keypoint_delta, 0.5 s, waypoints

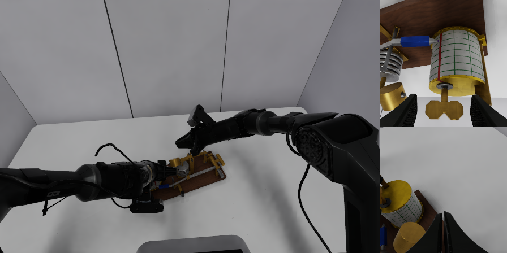R -39 509 464, -85 51 13, 24 16 96, 0. L -121 526 377, 0 76 65, -100 1 0, 52. Camera 635, -1 69 73, 100 1 0

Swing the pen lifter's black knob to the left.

R500500500 L495462474501508492509497500
